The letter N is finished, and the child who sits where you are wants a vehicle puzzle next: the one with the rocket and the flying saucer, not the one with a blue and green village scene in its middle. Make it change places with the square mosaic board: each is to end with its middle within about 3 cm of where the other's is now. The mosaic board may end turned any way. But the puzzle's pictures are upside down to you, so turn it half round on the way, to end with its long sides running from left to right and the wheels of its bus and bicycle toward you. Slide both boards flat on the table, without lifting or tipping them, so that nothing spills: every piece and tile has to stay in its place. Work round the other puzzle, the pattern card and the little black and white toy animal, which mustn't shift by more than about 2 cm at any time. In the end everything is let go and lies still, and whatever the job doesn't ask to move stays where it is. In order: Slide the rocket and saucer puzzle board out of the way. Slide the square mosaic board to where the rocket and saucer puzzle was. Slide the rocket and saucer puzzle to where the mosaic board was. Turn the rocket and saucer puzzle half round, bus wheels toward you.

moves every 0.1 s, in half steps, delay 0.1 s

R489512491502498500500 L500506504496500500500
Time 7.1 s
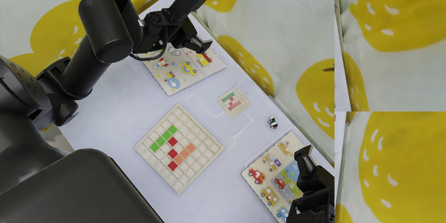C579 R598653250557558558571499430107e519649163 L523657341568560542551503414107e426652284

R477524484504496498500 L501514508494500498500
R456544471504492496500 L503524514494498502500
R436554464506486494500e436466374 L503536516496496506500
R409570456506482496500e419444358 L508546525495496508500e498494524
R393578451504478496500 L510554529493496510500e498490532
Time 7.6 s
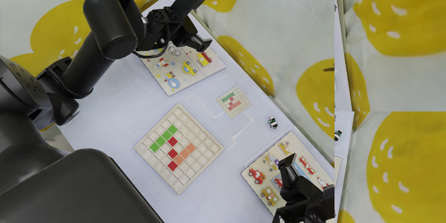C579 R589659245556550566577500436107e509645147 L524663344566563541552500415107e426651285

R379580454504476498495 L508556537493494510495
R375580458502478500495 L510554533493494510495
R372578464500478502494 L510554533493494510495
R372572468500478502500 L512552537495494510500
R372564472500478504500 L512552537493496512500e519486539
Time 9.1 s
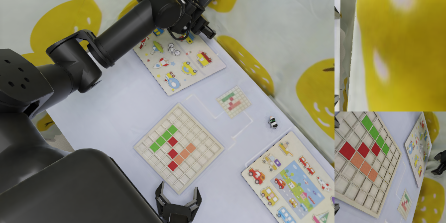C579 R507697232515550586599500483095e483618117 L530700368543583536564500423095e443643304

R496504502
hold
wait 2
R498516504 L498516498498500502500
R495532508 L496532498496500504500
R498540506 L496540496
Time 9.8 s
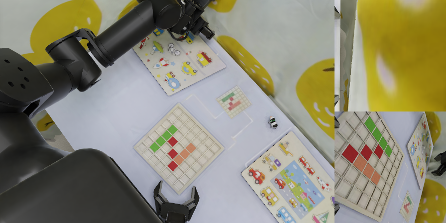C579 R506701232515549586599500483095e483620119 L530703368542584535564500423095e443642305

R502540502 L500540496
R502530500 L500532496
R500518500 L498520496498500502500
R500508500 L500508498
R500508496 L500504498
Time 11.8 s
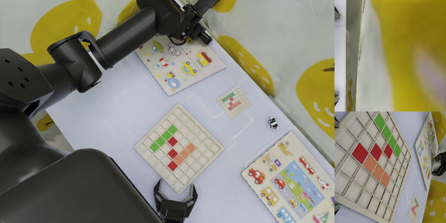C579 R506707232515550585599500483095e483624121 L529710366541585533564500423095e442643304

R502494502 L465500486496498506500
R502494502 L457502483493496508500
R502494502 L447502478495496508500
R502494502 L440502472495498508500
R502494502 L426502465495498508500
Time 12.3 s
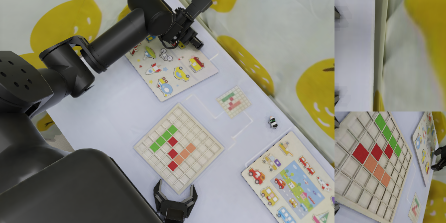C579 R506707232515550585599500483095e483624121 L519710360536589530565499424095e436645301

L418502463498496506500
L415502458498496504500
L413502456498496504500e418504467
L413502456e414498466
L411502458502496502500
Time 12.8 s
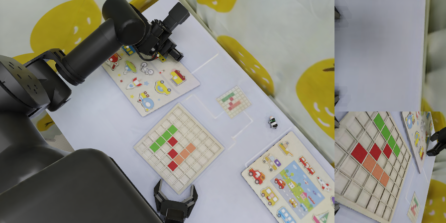C579 R506706232515550586599500483095e483624121 L500711349532591528567499425095e420648292

L411500454
L413500450
L413500452502498500500
L413502452e407462454
L411502450502498500500e407452454
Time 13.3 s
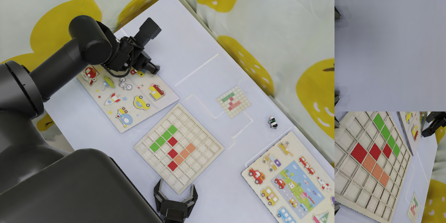C579 R506706232515549586599500483095e483624121 L479710337533590529568499427095e398644279

L409502450
L409502448502498500500
L411502448
L411502446502498500500
L413502446504498498500
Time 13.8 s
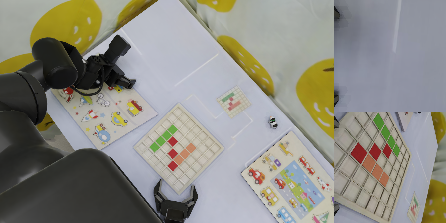C579 R506706232515549586599500483095e483624121 L458710324534588532569499428095e378630265

L421502451504498498500
L431502457
L454500473500500500500
L471498484
L488494497
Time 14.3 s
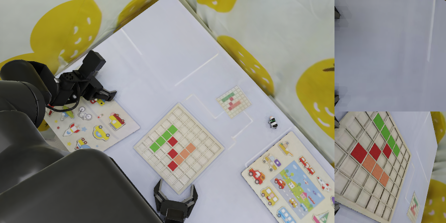C579 R506706232515549586599500483095e483624121 L443710314536587534570499428095e368615254

L500490506
L505490508
L505492508
L505494508
L503496508
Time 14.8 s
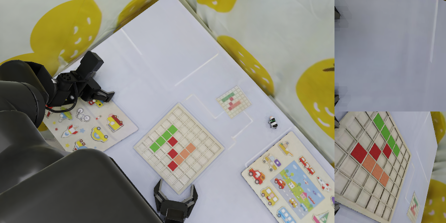C579 R506706232515549586599500483095e483624121 L442709314535587533570499428095e367613253

L503496508
L505494508
L505494508
L503496508
L503496508
L503496508
L503496508
L503496508
L504496506
L504496504
L502498502
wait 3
R506500506 L500492502
R511500513500498500500 L500486502
R522498526 L490478499502498500500
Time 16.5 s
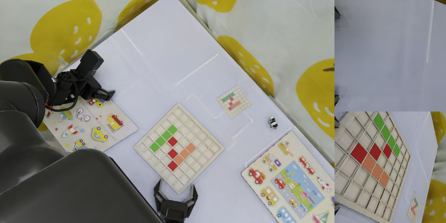C579 R506706233514550586599500483095e484624122 L442708315536587534570500428095e367613253

R530498534502496498500 L482470499502496500500
R535496548504494498500 L464468496502490498488
R538498559504494498500 L450468495502486496488
R525498576506492498500 L437476488502486498482
R510498587506490498500 L433480488504484498489e486432469
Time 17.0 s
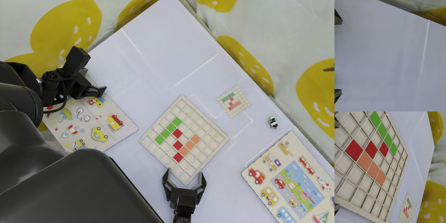C579 R513706244510548587599500488096e487631127 L435700315535585539575500434082e365605246

R480496585506490498493 L433486484504484498484e487432477
R457494581506490498493 L429492481502484500489
R441496576506490500491 L431494481500484500483
R439496572504492500494 L431494485502484500488e497448484
R441498574502492500492 L433494488504484498483e494450496
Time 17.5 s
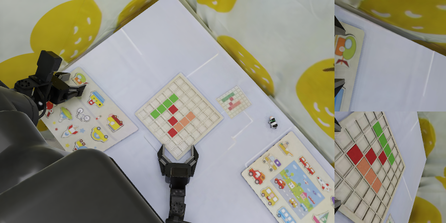C579 R505705263504544590600499496088e488641139 L419696312532582548583500445058e364591238

R443496578504492502494e511530553 L433500480502484500489
R456494583504494500490e522532558 L433500480502482500484
R464496586502492500493 L437500484502484498489e500468496
R482494591502492500489 L435502486502484498483e493468510
R498494592502494498492 L435504484502484500488
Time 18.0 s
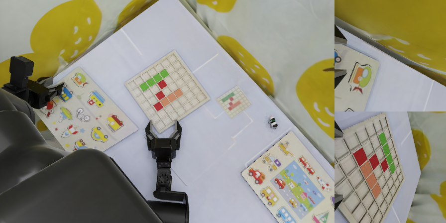C579 R494705283498542591600501502076e490648154 L404695310526579556591500458034e364582235

R516496591502494498489e553526578 L437506484502484500484
R526496590502494500492e569522579 L439506486504484498489e498488504
R539496583502494496489 L441506488504484498487e493488516
R539496577502496496492 L445510484500486500492
R534500560500498498491 L457510489502490500493
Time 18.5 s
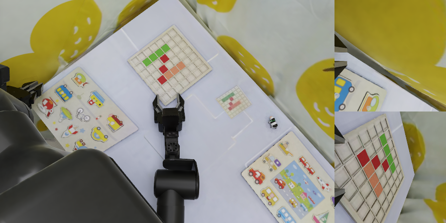C579 R499704304494541591600501507061e499653172 L389695308519576562596500471010e364579235

R535500546500498498494e557500546 L464508492502492500500e493498518
R526502530500498498495e560498530 L478506497500494500495e486494535
R517500521 L486506495498498502500
R505500510 L492504495
R502500504 L494502496e495498510
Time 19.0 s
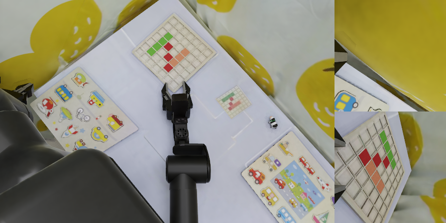C579 R504704313493540591600500508053e508653181 L382697307516576564597500476000e363579238

L498502498e495498510
L498502496
L496502496
L496502496
L498502496
L498502496
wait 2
R502492500496500500500 L500518496
R504482498490500499500 L502534494
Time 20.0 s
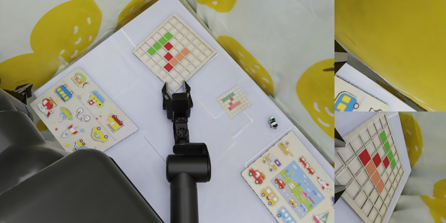C579 R504704313493541591600500508053e509653181 L382697307515576564597500476000e362579239

R515468489486504499500 L504538496
R523464479484508499500e535498486 L502536500e492530526
R537468460482514501494e536496474 L500524500e492520530
R545472449482516499494 L502516496
R556474438486522501491 L503508490
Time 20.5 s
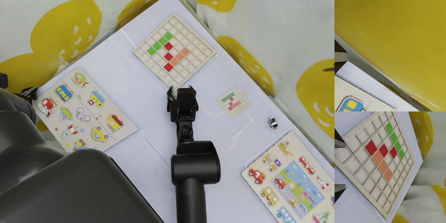C579 R511699307500556583600500500050e513652177 L382705307515576564597500476000e362585243

R559482426488524501493 L509504487500504498500
R559488420490526501491e500494442 L520502473500510498500e497498512
R555490419492526503493e496492442 L524504466500512500500e495496514
R556494417494526502491 L537506450498520500500
R554494417496528502493 L546504441498524500500
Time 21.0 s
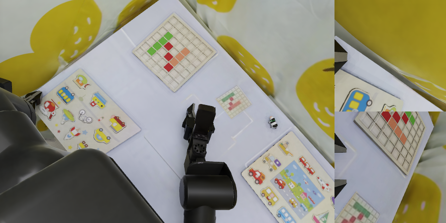C579 R528695286519564574597499475036e511651163 L388705301522574563594500466000e361586243

R548498411496528502491 L557504432500528500500
R546500409498528502493 L565504426500530498500
R540502406500530502491 L569504428502530496500
R536504404502530500493 L573504431502530496500
R527506402502528500490e461462425 L575504433502530496500e500516504
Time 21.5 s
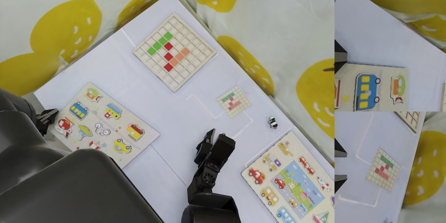C579 R540694264538564566587500451023e501646146 L405705284540572556581501441000e362588241

R521508397502528500493e459456427 L576504435504530496500e499520510
R511510396504528498491 L578502435505532492500
R499514394504528498494 L578502437505532492500
R481516395504526496494 L580502441505530492500
R471516396504524494500 L582502445505530490500
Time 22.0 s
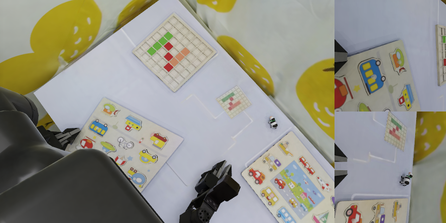C579 R543695239557559558571500430011e489634130 L425705268559567545560501420000e363593242

R450518403504520496500 L584502445505530488500
R440514406504518494500 L584502447507530488500
R425510415504516494500 L584502449505530486500e507542518
R415510422504512494500 L583500453505530486500e507546522
R414508436504508494492 L577500459505528486500
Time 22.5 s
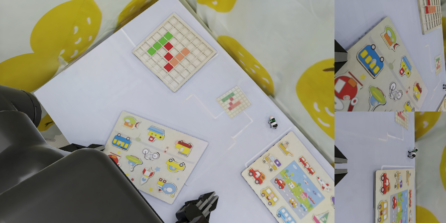C579 R532696219569551551560500420008e477621122 L445705256575558531538500408000e365601243

R415506444504506494492 L573500463503524486500
R430502461504504496500 L550500475503518490500
R442502470502502498500 L531500486500512494500
R463498482502500496500 L512486497500506498500
R473500488 L502470506
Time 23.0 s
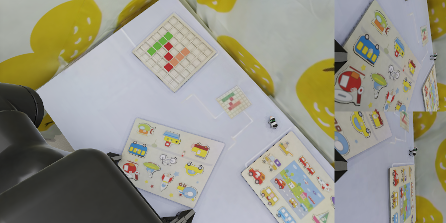C579 R515696208574544550556500417000e470614121 L458704249584550519522500402000e366608246

R488498495 L516454535497502508500
R494498498 L534450558497502514500
L561448580499502514500
L570464589497502516500
L578474595499502516500
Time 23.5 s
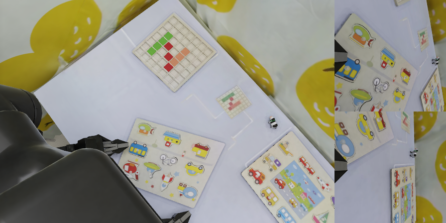C579 R513696207574544550556499417000e469614121 L468694263577562515520499402000e364604251

L580486595499502516500
Re510502497 L571494581499502512500
Re510504495 L562500568501502508500e534576534
R502498504 L539510543502502506500
R504498502 L522512526
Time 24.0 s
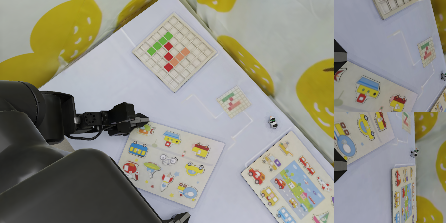C579 R513696207574544550556499417000e470614120 L481695280569571513518500402000e368616257

L505510508
L500506500
hold
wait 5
R499514510 L509510511498498502500
R499526518500496500500 L519520519
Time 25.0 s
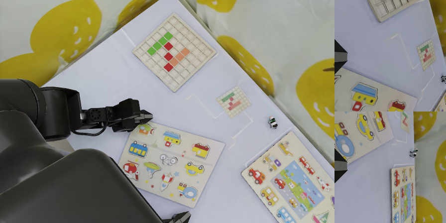C579 R513696207574544551556500417000e470614120 L483697282569571513518500402000e370620259

R499536514 L515530515
R500538502 L506540504
R498528500 L500532500
R498518500 L498520500
R501508508 L494510494
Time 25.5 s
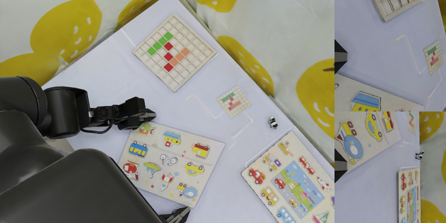C579 R513704209573544552558499418000e471620124 L485705284568572513518500402000e373624260

R505500514e512510501 L491506485
R521496521e518512501 L477506480500502498500
R536494524502502500500 L463508480500504496500
R552494533502504500500 L448512471500506494500
R561494540 L440512460501506492500
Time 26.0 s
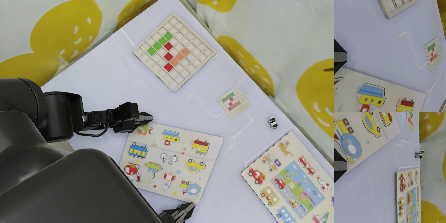C579 R518704213574545551557500418000e474623125 L481705281572568512516500401000e371621259

R570492557500500500500 L438512444501510490500
R574492567498498502500 L436510434501514486500
R569490577500492502500 L445510424499518486500
R561490580500486502500 L453508425499522486500
R549492583498476504500e559538518 L465506422499526486500
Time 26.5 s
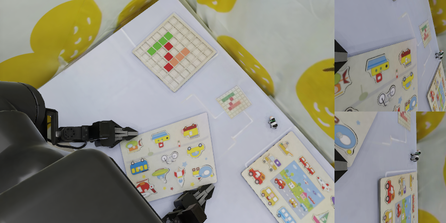C579 R536704230569549553561500421000e482631130 L469705265584554502502501400000e366613260

R541492585498470504500e567536518 L475504422499530486500
R528492588498466502500 L489504425497532488500
R518494587498462502500 L497502428497534488500
R508496585498458502500 L509500426497534490500
R504498584498456502500 L517500429497534492500
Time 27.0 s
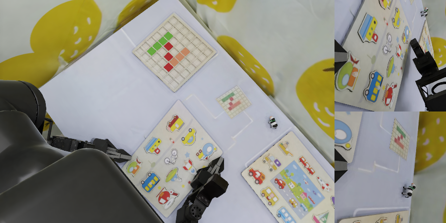C579 R542704250549553569581500442000e496639135 L466704247587544478476500403000e367616264

R494500584496454502500 L524498433499532492500
R490500584496452500500 L530496438498530494500
R481498583496450500500 L538496440498528498500
R475498581494448500500 L546492445500526498500
R467498578494446500500 L555492450500524498500
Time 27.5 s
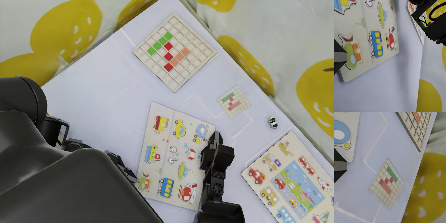C579 R538704271514557581598501483000e516645146 L472704230579540453449499414000e372623266

R463498576496446498500 L561492456502522500500
R455498571496446498500 L568494464502518500500
R450498567496446498500 L574492469502518500500
R446498561498448498500 L582496479502518500500
R446500555498450498500 L587496488502516498500
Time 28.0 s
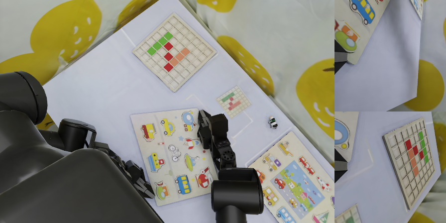C579 R524704290470560574593501537000e533645166 L489704218565543437431498427000e382634264

R455502543498460498500 L580498499504510498500
R468502534500470498500 L570500505502506498500
R481504521500480498500 L550502505500504500500
R489504511500488498500 L534502506502502500500
R498502506 L512500501
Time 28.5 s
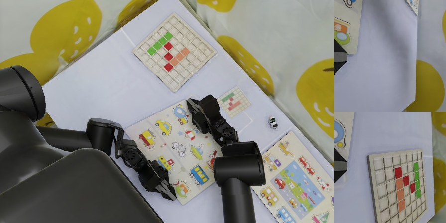C579 R517704297454561564581500558000e539644179 L503704218561543434426500432000e393643264

R504502504 L498500498
R504500502 L496500498e497500508
hold
hold
hold
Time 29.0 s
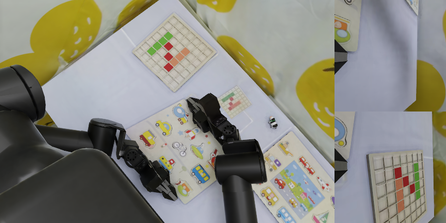C579 R517704298453561564581500559000e539644180 L503704217561544434426500432000e393643265

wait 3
R506488502 L480498499
R512476505500502500500 L462496499500496500500
R528456500500512500515 L425492513498486502515
R539444491500522500515 L400488529498480502515
R544450475500534500540 L381492542500476502540
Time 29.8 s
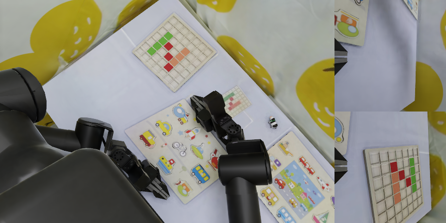C579 R521698298457562566584500555007e540643178 L494702220566543438432501427007e385636266

R543462463500542500538 L380490550500472502538
R532484468500540502540 L401496542500476504540
R521498479502534502540 L428498529500482504540
R512510493500524502540 L465502516500488502540
R506516502500514502540 L486508505500492502538
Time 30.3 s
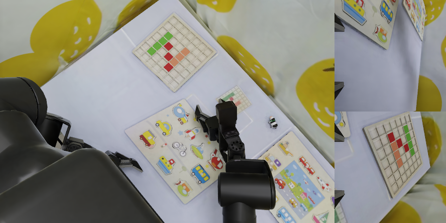C579 R531692292481561577597499524074e535645167 L472700230577543453448500414075e370620270

R504512504500506502525 L498504502500494500523
R500508498498502502512 L498502498500498500511
L498502500e501500508
Le501500508
L498502498
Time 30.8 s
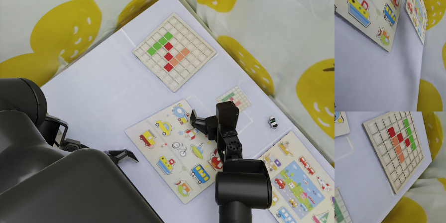C579 R531693293484562577598500520107e532646167 L471701231579543456451500413106e369619269

L498502498
hold
hold
hold
hold
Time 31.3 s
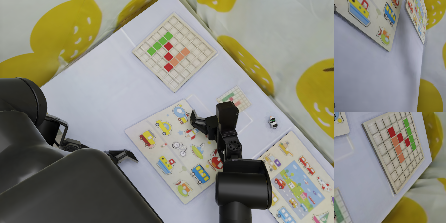C579 R531693293484562577598500520107e532647167 L471701231579543456451500413106e369619270

hold
hold
hold
hold
hold
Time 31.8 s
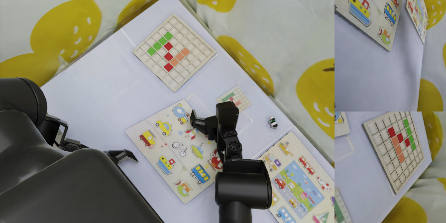C579 R531693293484562577598500520107e532647167 L471701231579544456451500413106e369619270

hold
hold
hold
hold
hold
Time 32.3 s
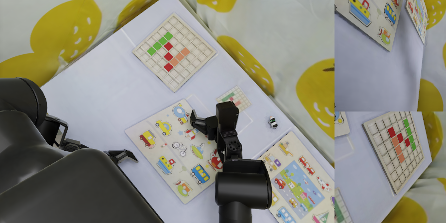C579 R531693293484562577598500520107e532647167 L471701231579544456451500413106e369619270

done
